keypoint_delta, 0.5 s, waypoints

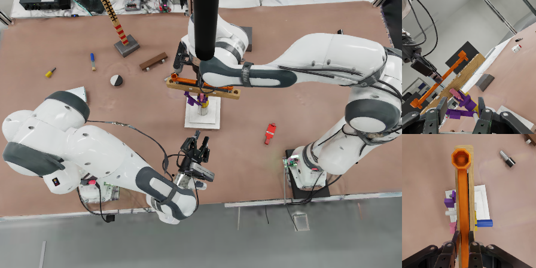R 1 827 477, 0 100 1, 18 0 98, 14. L 2 886 260, 35 3 94, 66 70 -27, 48. Camera 1164, 0 96 29, 100 0 0

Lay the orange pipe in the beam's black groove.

R506501498502501515498501488 L500500500497497501503503498
